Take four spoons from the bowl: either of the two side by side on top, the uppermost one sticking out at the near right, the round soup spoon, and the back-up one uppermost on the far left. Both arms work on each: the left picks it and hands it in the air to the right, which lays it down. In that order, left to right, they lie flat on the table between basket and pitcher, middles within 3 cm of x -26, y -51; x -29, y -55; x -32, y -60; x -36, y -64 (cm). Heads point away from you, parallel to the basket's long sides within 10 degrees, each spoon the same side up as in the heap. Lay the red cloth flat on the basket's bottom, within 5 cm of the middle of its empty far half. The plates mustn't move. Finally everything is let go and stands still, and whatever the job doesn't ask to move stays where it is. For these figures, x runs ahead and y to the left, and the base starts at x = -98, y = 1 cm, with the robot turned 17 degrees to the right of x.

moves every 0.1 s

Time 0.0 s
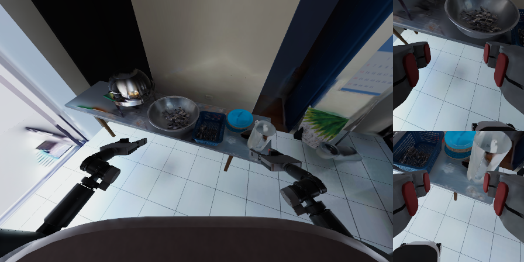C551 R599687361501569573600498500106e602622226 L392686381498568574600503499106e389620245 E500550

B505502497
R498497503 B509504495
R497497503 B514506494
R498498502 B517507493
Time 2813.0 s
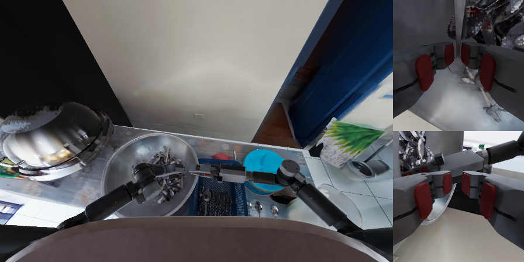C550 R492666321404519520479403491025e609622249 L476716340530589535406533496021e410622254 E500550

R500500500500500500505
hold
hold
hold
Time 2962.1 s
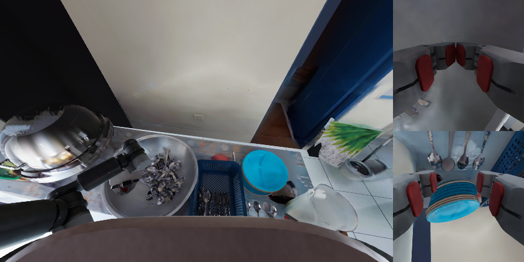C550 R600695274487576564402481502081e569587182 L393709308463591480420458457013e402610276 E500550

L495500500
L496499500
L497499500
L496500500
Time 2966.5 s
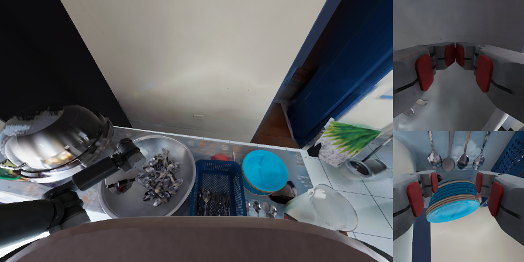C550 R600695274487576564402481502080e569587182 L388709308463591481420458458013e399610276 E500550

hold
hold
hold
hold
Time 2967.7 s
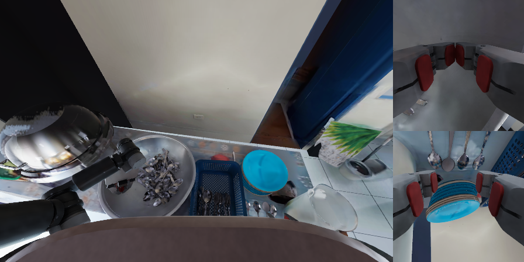C550 R600695274487576564402481502079e569587182 L388709308463591481420458458013e399610276 E500550

hold
hold
hold
hold
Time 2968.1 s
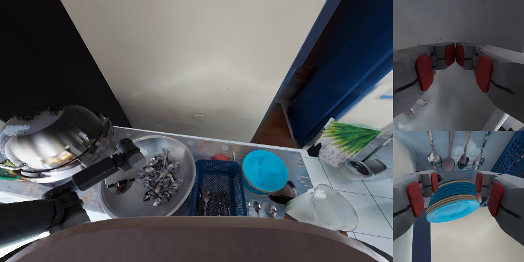C550 R600695274487576564402481502078e569587182 L388709308463591481420458458013e399610276 E500550

hold
hold
hold
hold
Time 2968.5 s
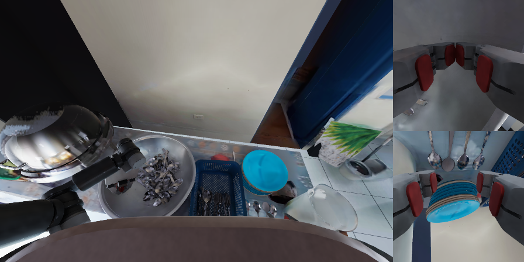C550 R600695274487576564402481502082e569587182 L388709308463591481420458458013e399610276 E500550

hold
hold
hold
hold
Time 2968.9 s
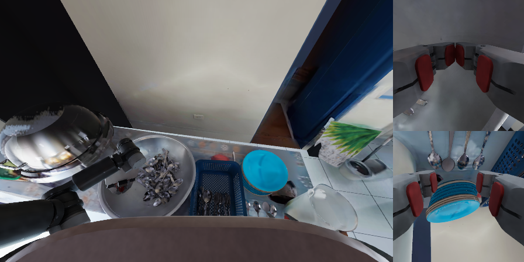C550 R600695274487576564402481502080e569587182 L388709308463591481420458458013e399610276 E500550

hold
hold
hold
hold
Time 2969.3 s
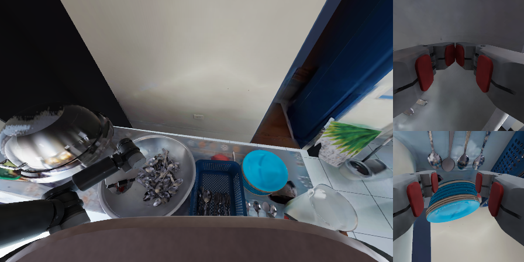C550 R600695274487576564402481502080e569587182 L388709308463591481420458458013e399610276 E500550

hold
hold
hold
hold
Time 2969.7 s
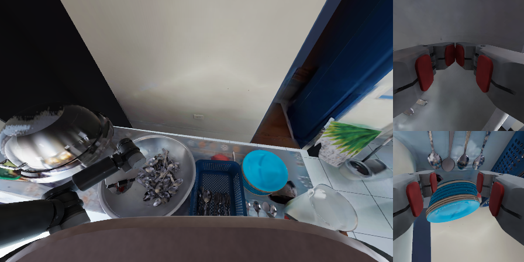C550 R600695274487576564402481502081e569587182 L388709308463591481420458458013e399610276 E500550

hold
hold
hold
hold
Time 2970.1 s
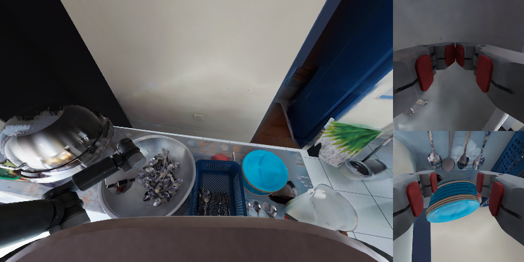C550 R600695274487576564402481502080e569587182 L388709308463591481420458458013e399610276 E500550

hold
hold
hold
hold
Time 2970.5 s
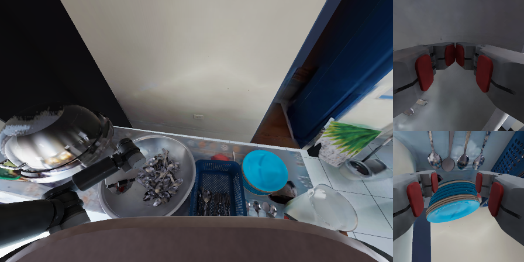C550 R600695274487576564402481502080e569587182 L388709308463591481420458458013e399610276 E500550

hold
hold
hold
hold
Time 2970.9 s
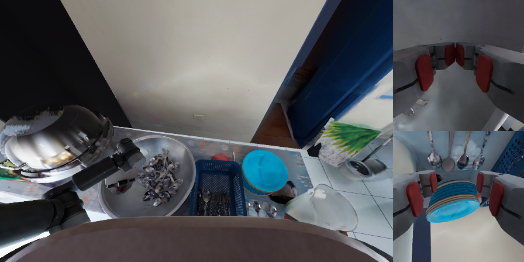C550 R600695274487576564402481502082e569587182 L388709308463591481420458458013e399610276 E500550

hold
hold
hold
hold
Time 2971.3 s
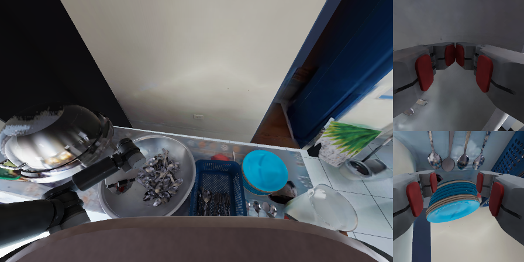C550 R600695274487576564402481502082e569587182 L388709308463591481420458458013e399610276 E500550

hold
hold
hold
hold
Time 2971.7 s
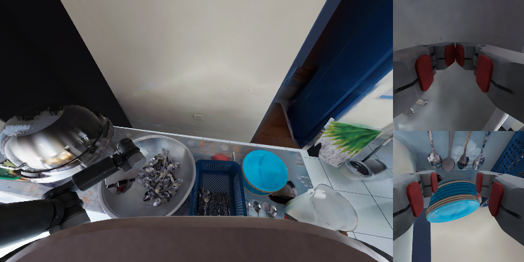C550 R600695274487576564402481502079e569587182 L388709308463591481420458458013e399610276 E500550

hold
hold
hold
hold
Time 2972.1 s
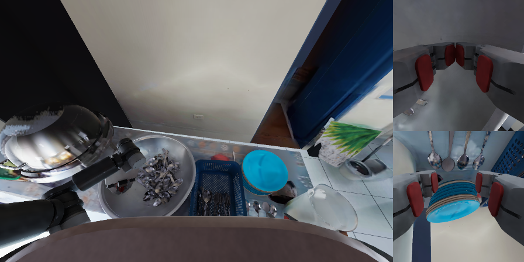C550 R600695274487576564402481502078e569587182 L388709308463591481420458458013e399610276 E500550

hold
hold
hold
hold
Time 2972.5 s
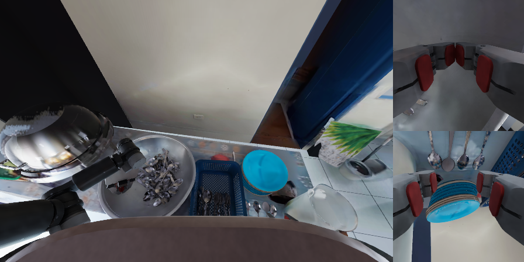C550 R600695274487576564402481502081e569587182 L388709308463591481420458458013e399610276 E500550

hold
hold
hold
hold
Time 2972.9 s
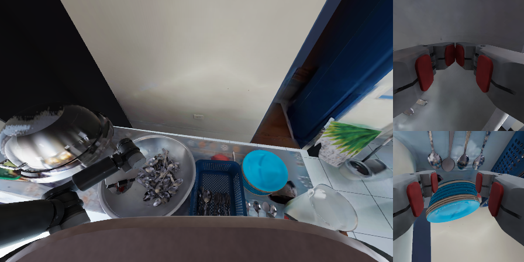C550 R600695274487576564402481502079e569587182 L388709308463591481420458458013e399610276 E500550

hold
hold
hold
hold
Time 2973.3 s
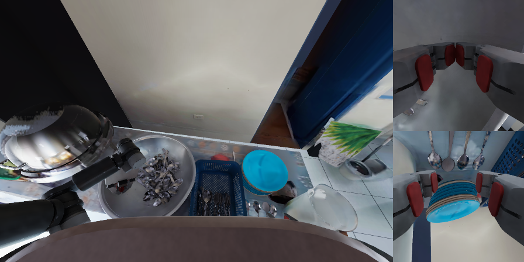C550 R600695274487576564402481502081e569587182 L388709308463591481420458458013e399610276 E500550

hold
hold
hold
hold
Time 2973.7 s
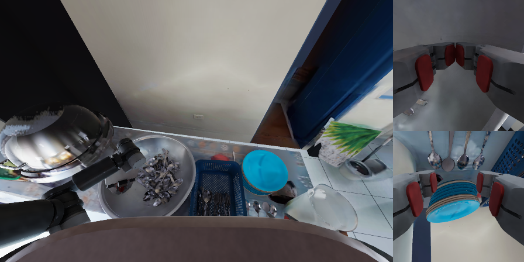C550 R600695274487576564402481502081e569587182 L388709308463591481420458458013e399610276 E500550

hold
hold
hold
hold
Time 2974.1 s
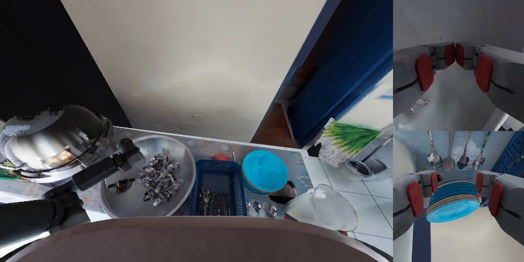C550 R600695274487576564402481502079e569587182 L388709308463591481420458458013e399610276 E500550

L504497503501500500519
L508495506501500499519
L510494507500499499508
L506496505
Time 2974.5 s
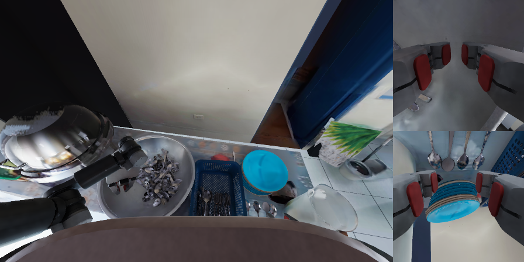C550 R600695274487576564402481502081e569587182 L390707310463591480420458457031e400609277 E500550

L507489506502502498505
L509480507503504496500
L508471506504506494500
L506466504505508492508
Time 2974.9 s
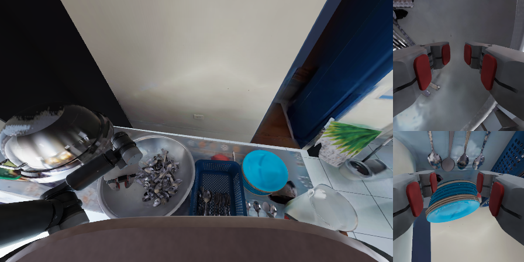C550 R600695274487576564402481502082e569587182 L394700312467593486415464460033e398610276 E500550

L505464503506509491500
L504464503506508492500
L505463503506508491506
L505464504506508491506
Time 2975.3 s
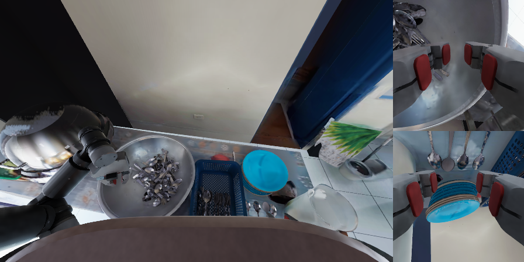C550 R600695274487576564402481502080e569587182 L396682314480598499406481471031e390612271 E500550

L504463504506509491500
L505463504506509492500
L503479503504504495507
L501495502
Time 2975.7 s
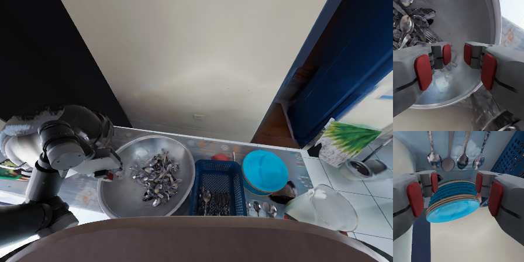C550 R600695274487576564402481502079e569587182 L398670315490599507403491479031e388611272 E500550

hold
L500500500500500500508
hold
hold
